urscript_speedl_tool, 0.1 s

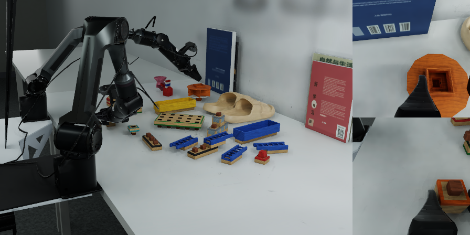R -219 425 1305, -37 50 78, 90 0 43, 40. L 86 346 1653, 69 69 23, 31 1 -95, 54. Camera 451, 0 30 95, 100 -1 0

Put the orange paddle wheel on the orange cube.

speedl(in_tool([0.038, 0.002, -0.062, 0.00, 0.00, 0.00]), a=5) # right
rq_move(137) # right
speedl(in_tool([-0.002, 0.000, 0.049, 0.01, -0.01, -0.02]), a=5) # left
rq_move(113) # left
